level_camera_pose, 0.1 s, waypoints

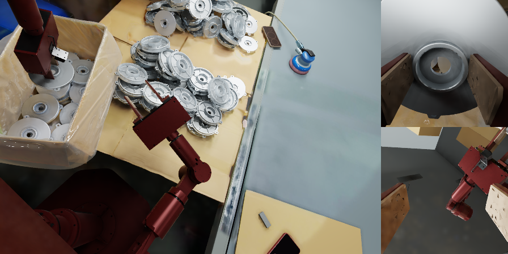R -44 480 311, -68 -30 67, -72 41 -55, 61. L -302 541 398, -12 99 0, 4 0 -100, 43. Camera 759, 18 89 41, 98 -20 0
R489620328432470567428541445061 L424635350488599500504500400043

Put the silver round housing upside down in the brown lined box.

R489620328431470566428542444063 L425654350488599500501500400000
